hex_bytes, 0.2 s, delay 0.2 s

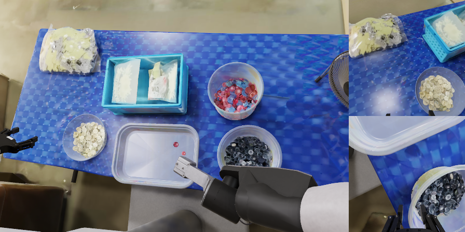R -5 803 16, 9 98 15, 47 -17 87, 31. L -619 693 151, 24 82 52, 90 1 -43, 70. Camera 869, -21 94 25, 98 22 0

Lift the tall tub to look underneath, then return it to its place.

7FE7FB80B8008008008C3800800800800800800000
